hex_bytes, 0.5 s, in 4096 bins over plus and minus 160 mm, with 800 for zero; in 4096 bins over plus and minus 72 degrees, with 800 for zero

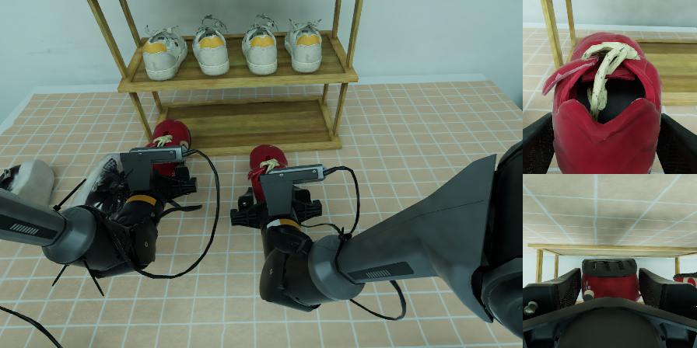R 8 425 349, -9 40 91, -99 2 -11, 66. L -197 414 407, -5 29 95, 100 0 5, 65. Camera 496, -2 73 68, 100 2 0

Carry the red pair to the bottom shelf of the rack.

8028028038028027FEBE6800807802800800800C05
